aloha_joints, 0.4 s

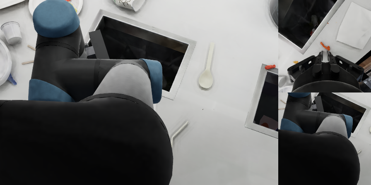R joints -156 -86 140 -144 -90 71, 272 268 23, 0 0 -100, -73 -68 0, 16. Camera 7 -15 802, 37 17 -91, 43 -91 0
[-2.722, -1.507, 2.447, -2.508, -1.569, 1.239, 0.19]

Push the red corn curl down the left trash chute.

[-2.845, -1.506, 2.443, -2.506, -1.569, 1.117, 0.19]
